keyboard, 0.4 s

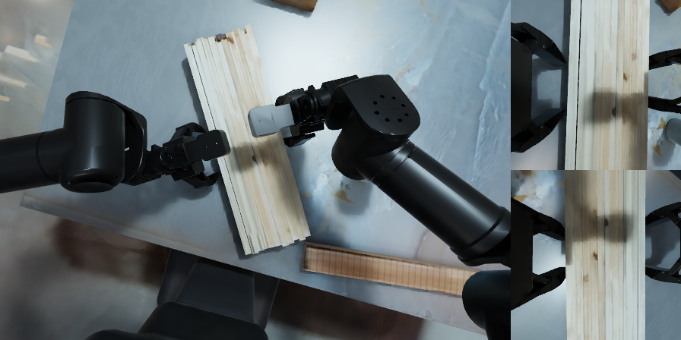R 77 666 85, -22 97 -6, -26 0 96, 62. L -101 690 17, 33 94 11, 29 1 -96, 94. Camera 688, 2 100 -3, 100 -2 0

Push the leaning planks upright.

R> a28 s8 x1 L> a24 s8
